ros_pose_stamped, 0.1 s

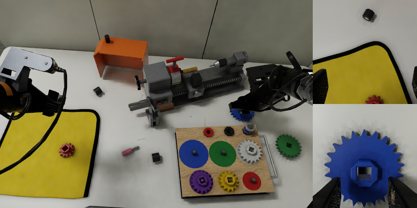R 401 -320 40, 22 7 -97, 26 -97 -1, 41. L 294 225 230, 56 -15 -81, -26 -97 0, 74. Camera 6 -54 708, 51 3 -86, 6 -100 0
right_pose: {position: {x: 0.4012, y: -0.3203, z: 0.0396}, orientation: {x: -0.985, y: -0.128, z: -0.114, w: 0.021}}
right_gripper: {position: 0.0415}
left_pose: {position: {x: 0.2936, y: 0.2248, z: 0.2299}, orientation: {x: 0.944, y: -0.126, z: 0.304, w: 0.039}}
left_gripper: {position: 0.0735}

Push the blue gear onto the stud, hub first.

right_pose: {position: {x: 0.4081, y: -0.3192, z: 0.0334}, orientation: {x: -0.984, y: -0.126, z: -0.123, w: 0.021}}
right_gripper: {position: 0.0425}
left_pose: {position: {x: 0.2934, y: 0.2249, z: 0.2297}, orientation: {x: 0.944, y: -0.126, z: 0.303, w: 0.039}}
left_gripper: {position: 0.0736}
